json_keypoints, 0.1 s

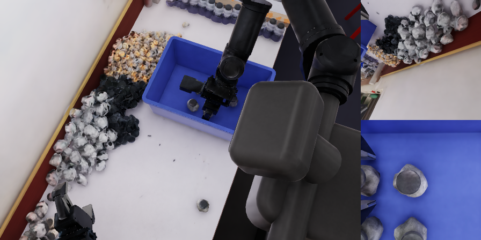R 246 -274 25, 10 1 -99, -1 -100 -1, 58. L 472 184 303, 50 -72 -48, 49 -23 84, 105. Camera 166 212 1195, 13 -33 -93, -93 -37 0
{"right": {"points": [233.2, -275.1, 144.4, 246.0, -235.2, 25.5, 245.6, -312.9, 24.7]}, "left": {"points": [412.8, 270.5, 361.1, 502.8, 169.6, 355.6, 441.7, 198.4, 250.3]}}

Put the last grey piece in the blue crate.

{"right": {"points": [233.1, -275.1, 184.2, 246.2, -234.9, 65.3, 245.7, -312.8, 64.5]}, "left": {"points": [412.7, 270.4, 361.1, 502.6, 169.4, 355.5, 441.4, 198.2, 250.3]}}
